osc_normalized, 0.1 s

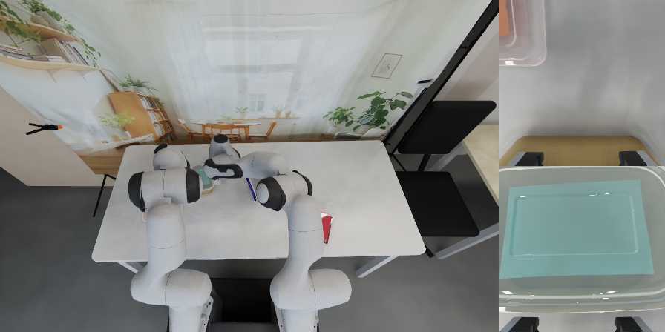R 615 175 66, -6 21 -98, 98 20 -1, 48. L 585 315 65, 5 -24 -97, 98 22 0, 47. Camera -148 -40 1255, 57 2 -82, 2 -100 -1

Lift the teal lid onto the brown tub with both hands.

[0.002, -0.001, 0.089, 0.000, 0.000, 0.000, -0.29, -0.001, 0.000, 0.089, 0.000, 0.000, 0.000, -0.23]
